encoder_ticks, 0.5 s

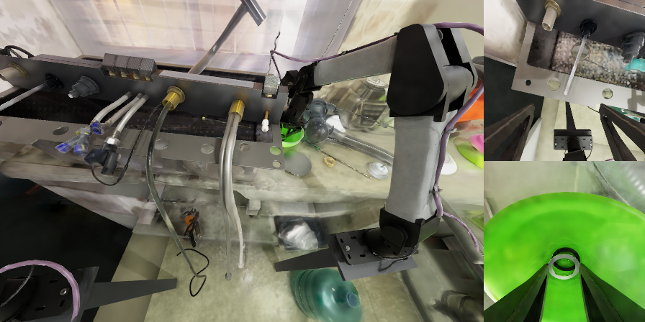R joints 14 128 96 -51 -3 25, 431 -273 36, 9 8 -99, -17 -98 -10, 43. L joints 14 74 90 -80 6 11, 271 442 314, 45 -1 -89, 1 -100 2, 90. Camera -17 -15 463, 59 -13 -80, -13 -99 6
2212,3509,3136,1465,2010,2328,43,2203,2895,3077,1138,2121,2177,90

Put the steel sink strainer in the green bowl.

2212,3509,3136,1465,2010,2328,54,2203,2895,3077,1138,2121,2177,90
